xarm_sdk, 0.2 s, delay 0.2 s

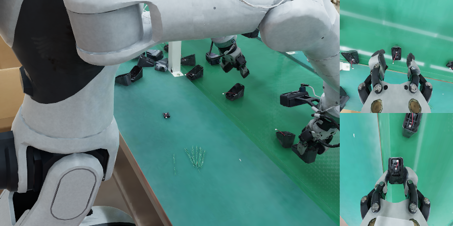R 503 -231 68, -1 34 -94, 100 3 0, 37. L 545 181 96, 48 12 -87, 23 -97 0, 56. Camera -146 -835 696, 33 77 -54, 92 -39 0
right.set_servo_cartesian([503.0, -231.1, 67.8, -180.0, -19.8, 91.6])
right.set_gripper_position(262)
left.set_servo_cartesian([545.3, 180.9, 96.1, -179.8, -29.8, 13.4])
left.set_gripper_position(393)

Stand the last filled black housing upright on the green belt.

right.set_servo_cartesian([539.5, -250.7, 37.6, -180.0, -19.8, 73.6])
right.set_gripper_position(0)
left.set_servo_cartesian([545.3, 180.7, 95.9, -179.8, -29.8, 13.4])
left.set_gripper_position(397)
